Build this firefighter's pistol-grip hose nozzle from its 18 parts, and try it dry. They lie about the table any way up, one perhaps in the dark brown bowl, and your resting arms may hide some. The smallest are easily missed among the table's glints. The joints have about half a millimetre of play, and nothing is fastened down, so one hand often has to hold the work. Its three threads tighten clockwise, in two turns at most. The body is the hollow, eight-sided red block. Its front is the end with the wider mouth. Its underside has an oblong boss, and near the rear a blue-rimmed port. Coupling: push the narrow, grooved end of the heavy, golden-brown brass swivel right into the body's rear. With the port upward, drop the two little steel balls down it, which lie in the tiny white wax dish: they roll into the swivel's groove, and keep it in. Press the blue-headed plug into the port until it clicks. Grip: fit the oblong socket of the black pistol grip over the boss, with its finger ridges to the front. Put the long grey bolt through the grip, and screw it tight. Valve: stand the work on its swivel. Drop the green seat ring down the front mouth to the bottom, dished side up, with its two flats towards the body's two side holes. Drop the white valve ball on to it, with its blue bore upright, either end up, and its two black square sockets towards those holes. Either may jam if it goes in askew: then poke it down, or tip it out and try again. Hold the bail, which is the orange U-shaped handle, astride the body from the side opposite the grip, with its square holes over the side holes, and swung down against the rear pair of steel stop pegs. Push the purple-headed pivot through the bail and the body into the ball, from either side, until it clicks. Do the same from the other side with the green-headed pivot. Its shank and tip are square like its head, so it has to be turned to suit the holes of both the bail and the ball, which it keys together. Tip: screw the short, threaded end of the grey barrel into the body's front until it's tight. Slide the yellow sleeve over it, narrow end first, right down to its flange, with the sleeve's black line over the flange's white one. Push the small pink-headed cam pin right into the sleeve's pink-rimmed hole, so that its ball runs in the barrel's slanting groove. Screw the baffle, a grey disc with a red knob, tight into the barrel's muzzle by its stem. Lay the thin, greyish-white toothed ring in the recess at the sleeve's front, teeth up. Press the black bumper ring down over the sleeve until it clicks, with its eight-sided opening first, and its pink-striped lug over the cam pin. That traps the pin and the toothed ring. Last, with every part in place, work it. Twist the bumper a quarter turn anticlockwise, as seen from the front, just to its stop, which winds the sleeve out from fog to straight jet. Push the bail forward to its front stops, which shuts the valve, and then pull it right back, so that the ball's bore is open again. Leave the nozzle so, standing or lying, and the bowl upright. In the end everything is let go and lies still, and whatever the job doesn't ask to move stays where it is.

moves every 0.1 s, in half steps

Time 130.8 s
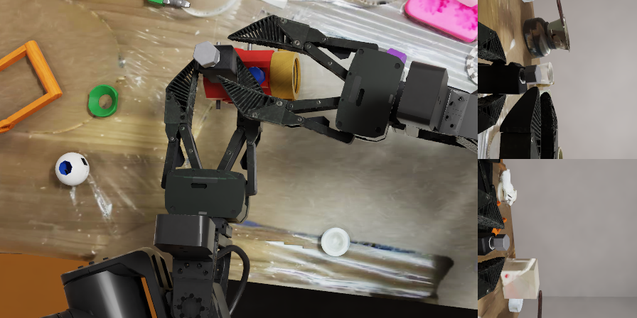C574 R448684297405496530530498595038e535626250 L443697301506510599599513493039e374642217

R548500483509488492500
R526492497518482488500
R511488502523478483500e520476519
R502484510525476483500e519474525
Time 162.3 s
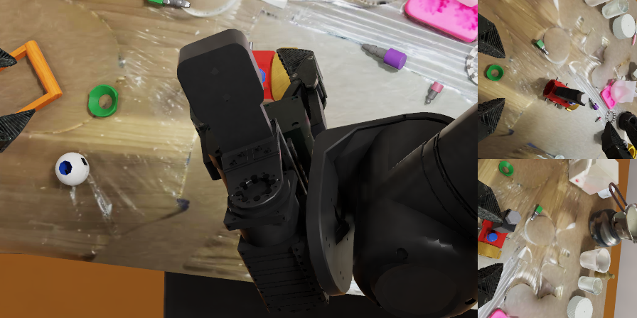C574 R456676294476571566596505529054e539590278 L398678292553582521539499408054e314573232

R491536483526516499500 L484500511
R480544479523522502500
R474544478519526505500e526664353
R483550483513534506500
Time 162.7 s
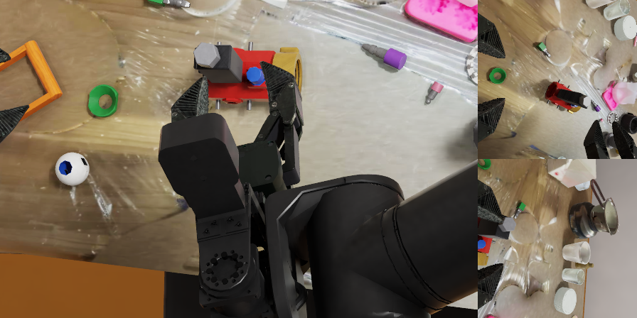C574 R451680293483558580598503520054e536611267 L397679293552583521539499408054e314572232

R488560482509540506500
R494548481503526504500e477584378
R484538481496514503500
R481526497500512502500
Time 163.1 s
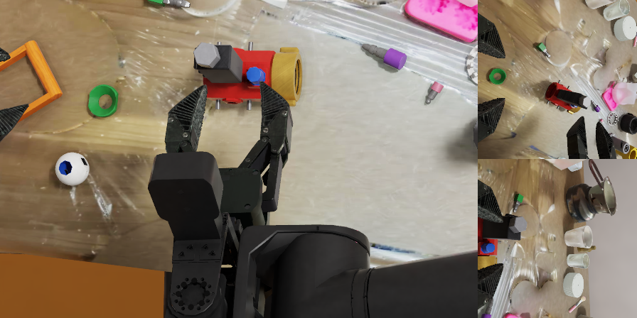C574 R449688292497553585600505501054e532630243 L397678293552583521539499408054e314572232

R476520500502510502500e461532456
R478518500502508502500e470530449
R487520496500508502500
R487516496500506500500
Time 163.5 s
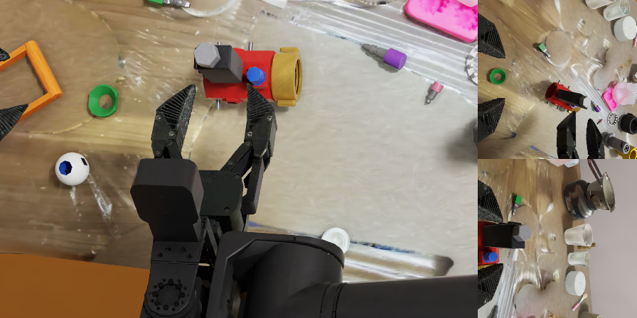C574 R445691293500551586600507496054e527635236 L397678293552583521539499408054e314572232

R486510501500506500500
R486510501502506502500e479518455
R486510501e479518443
R497518492496506501500
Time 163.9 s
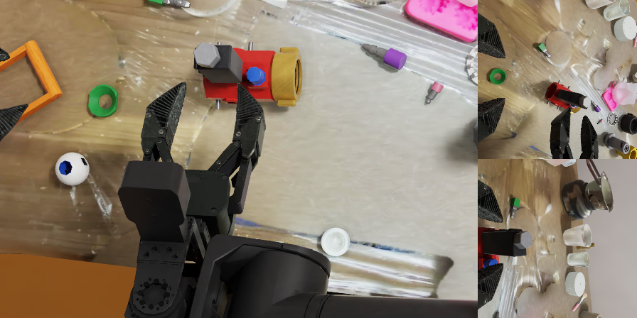C574 R442693293503550587599508493054e523638230 L397678293552583521539499408054e314572232

R499508494
R498502498
hold
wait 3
R503508514502500498500
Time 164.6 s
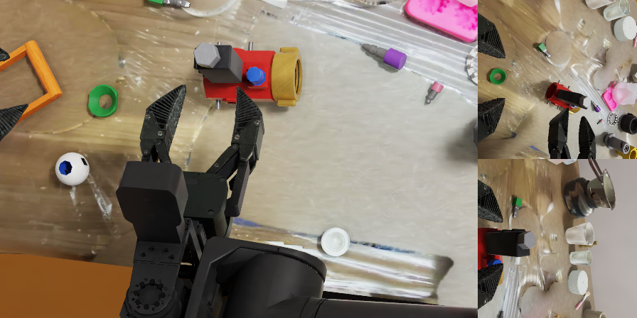C574 R442693293504550586599508491054e522638228 L397678293552583521539499408054e314572232

R503514526
R503512526
R500508522e493504475
R499510518e494506467
